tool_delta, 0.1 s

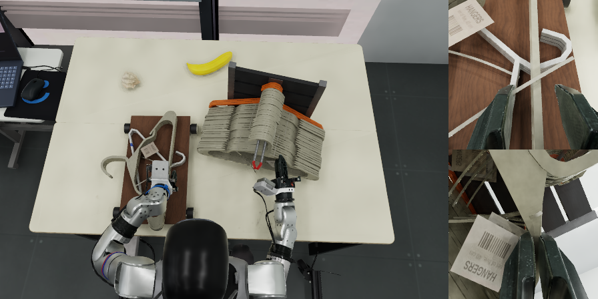R 168 933 349, -7 -15 99, 45 -89 -10, 4. L -176 1012 332, 4 65 75, 100 0 -6, 35. Camera 1102, 0 93 38, 100 0 0

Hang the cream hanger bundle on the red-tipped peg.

R499500503501500499530 L495499507500499500465
